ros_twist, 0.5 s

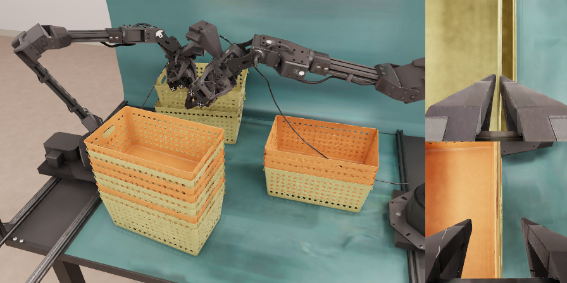R -70 127 345, 3 72 -69, 99 -13 -9, 40. L 205 229 213, 20 -40 -89, -98 -9 -18, 2. Camera -789 -166 807, 75 26 -60, 30 -95 -4

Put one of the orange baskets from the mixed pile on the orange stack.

right_twist: {linear: {x: -0.012, y: 0.013, z: 0.002}, angular: {x: 0.07, y: 0.00, z: 0.00}}
right_gripper: {position: 0.041}
left_twist: {linear: {x: 0.000, y: 0.001, z: -0.048}, angular: {x: 0.00, y: 0.00, z: 0.00}}
left_gripper: {position: 0.000}
